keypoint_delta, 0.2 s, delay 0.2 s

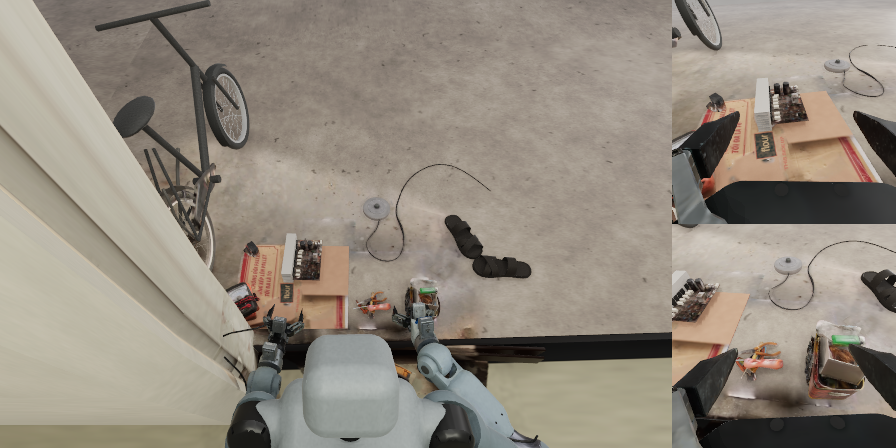R 234 1265 525, -9 57 82, 99 -1 11, 101. L -200 1272 523, 14 28 95, 99 3 -16, 101. Camera 1548, -2 82 57, 100 2 0

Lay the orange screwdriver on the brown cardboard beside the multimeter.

R533500478499500501499501500 L534512512491516498503511496
